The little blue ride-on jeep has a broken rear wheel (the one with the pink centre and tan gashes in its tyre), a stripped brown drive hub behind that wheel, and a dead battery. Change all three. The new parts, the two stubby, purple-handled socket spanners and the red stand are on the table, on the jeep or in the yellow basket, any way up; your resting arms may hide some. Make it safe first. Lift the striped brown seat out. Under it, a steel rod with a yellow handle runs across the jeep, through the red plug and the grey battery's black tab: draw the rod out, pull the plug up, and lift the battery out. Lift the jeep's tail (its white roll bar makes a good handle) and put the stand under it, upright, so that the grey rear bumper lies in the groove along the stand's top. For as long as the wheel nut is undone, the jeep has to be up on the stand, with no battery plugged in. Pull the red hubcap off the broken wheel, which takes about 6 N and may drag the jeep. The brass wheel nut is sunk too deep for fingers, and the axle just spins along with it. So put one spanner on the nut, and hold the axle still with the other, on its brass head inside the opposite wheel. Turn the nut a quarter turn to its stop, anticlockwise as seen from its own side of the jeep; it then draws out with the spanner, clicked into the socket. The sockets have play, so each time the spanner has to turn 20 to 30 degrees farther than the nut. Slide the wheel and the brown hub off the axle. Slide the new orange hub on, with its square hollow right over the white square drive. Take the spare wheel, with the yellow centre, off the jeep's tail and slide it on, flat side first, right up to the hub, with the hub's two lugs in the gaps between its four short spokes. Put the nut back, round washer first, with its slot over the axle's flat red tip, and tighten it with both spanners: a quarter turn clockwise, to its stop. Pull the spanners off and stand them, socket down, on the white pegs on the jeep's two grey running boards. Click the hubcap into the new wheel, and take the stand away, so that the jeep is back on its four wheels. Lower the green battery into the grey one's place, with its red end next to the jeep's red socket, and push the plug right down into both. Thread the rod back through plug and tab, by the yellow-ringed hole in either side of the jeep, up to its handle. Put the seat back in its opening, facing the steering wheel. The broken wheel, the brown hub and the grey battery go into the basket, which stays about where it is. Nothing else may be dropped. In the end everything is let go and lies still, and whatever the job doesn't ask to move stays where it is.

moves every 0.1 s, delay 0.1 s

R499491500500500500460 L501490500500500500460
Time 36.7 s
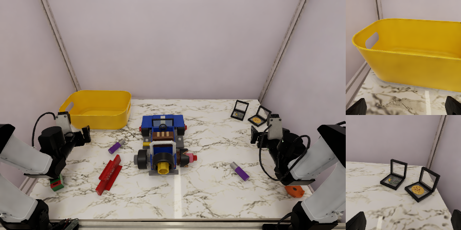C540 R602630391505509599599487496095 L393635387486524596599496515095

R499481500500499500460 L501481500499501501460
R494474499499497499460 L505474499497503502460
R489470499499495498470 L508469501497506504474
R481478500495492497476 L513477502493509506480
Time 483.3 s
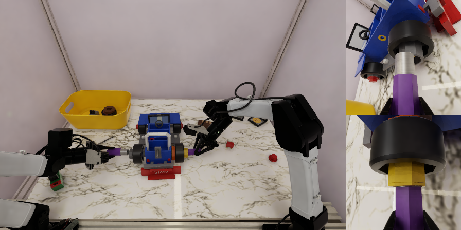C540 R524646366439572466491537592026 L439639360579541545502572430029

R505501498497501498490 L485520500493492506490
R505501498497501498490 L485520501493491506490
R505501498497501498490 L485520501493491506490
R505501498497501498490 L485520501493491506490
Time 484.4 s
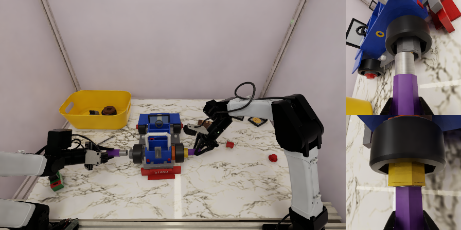C540 R524646366439572466491537592026 L438641360578544545503570428029

R503501498498501498490 L493512500497495504490
R503501498497501498490 L493512500497496504490
R503501498498501498490 L494512500497496504490
R502501498 L494511501497496503490
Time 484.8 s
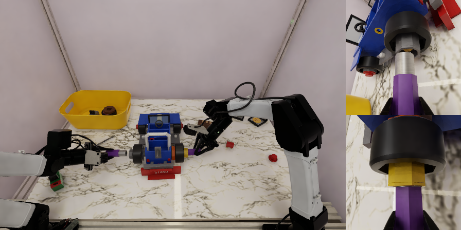C540 R524646366439572466491537592026 L437642360577545546503569428029

R502501498 L494510501498496503490
R502501498 L494510501498496503490
R503501498 L494510501498496503490
R503501498 L494510501498496503490
R503501498 L494510501498496503490
R502501498 L495509501498496503490
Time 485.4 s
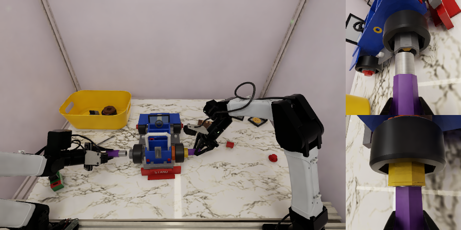C540 R524646366439572466491537592026 L437643360576546546503569427029

R502501498 L496507501498497502490
R502501498 L497504501
R502501498 L499503501
R502501498 L499503500
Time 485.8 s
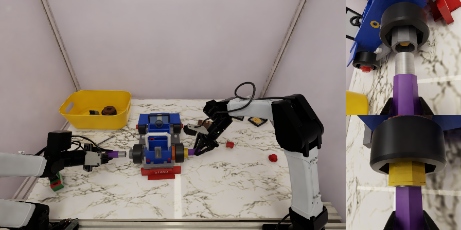C540 R524646365439572465492538592026 L436644360574547547503568427029

R502501499 L499503500
R502501499
hold
hold
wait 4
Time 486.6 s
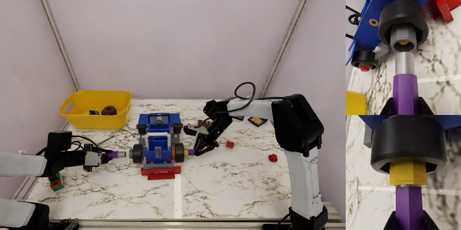C540 R524646365440572465492539592026 L436644360574548547504567426029

hold
L499495497494496497490
L497490494487492494490
L496484492481489491490
L496480492478487489490
L496479493476486488490
